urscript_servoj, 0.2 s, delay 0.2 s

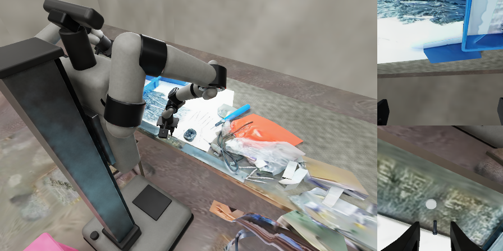R joints -63 22 -101 -93 -59 -29 -46, 276 -13 15, 0 0 -100, -43 90 0, 25. L joints 51 78 114 -141 18 -68 -87, 276 249 362, 57 1 -82, 1 100 2, 89. Camera -274 -513 775, 60 41 -69, 57 -82 0
servoj([-1.0949, 0.3833, -1.7695, -1.6214, -1.0300, -0.5017, -0.7976]) # right
rq_move(184) # right
servoj([0.8971, 1.3647, 1.9858, -2.4633, 0.3140, -1.1906, -1.5229]) # left
rq_move(3) # left

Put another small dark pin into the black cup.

servoj([-1.0836, 0.3765, -1.7718, -1.6075, -1.0386, -0.5000, -0.7922]) # right
rq_move(198) # right
